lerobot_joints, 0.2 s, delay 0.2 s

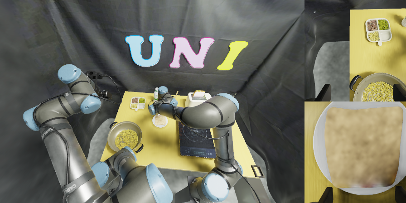R joints -52 -123 -94 -55 91 214, 577 -16 23, -6 0 -100, -6 100 0, 88. L joints -46 -54 -111 -85 72 41, 375 365 420, 47 -1 -88, -2 -100 0, 88. Camera -119 25 962, 67 4 -74, 9 -100 2
{"right_j1.pos": -51.9, "right_j2.pos": -123.5, "right_j3.pos": -94.2, "right_j4.pos": -54.8, "right_j5.pos": 90.6, "right_j6.pos": 214.3, "right_grip.pos": 100, "left_j1.pos": -46.4, "left_j2.pos": -54.1, "left_j3.pos": -111.0, "left_j4.pos": -84.7, "left_j5.pos": 72.3, "left_j6.pos": 41.2, "left_grip.pos": 100}

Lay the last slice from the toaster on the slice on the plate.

{"right_j1.pos": -52.2, "right_j2.pos": -121.3, "right_j3.pos": -91.7, "right_j4.pos": -59.4, "right_j5.pos": 90.6, "right_j6.pos": 214.0, "right_grip.pos": 100, "left_j1.pos": -46.4, "left_j2.pos": -54.1, "left_j3.pos": -111.0, "left_j4.pos": -84.7, "left_j5.pos": 72.3, "left_j6.pos": 41.2, "left_grip.pos": 100}
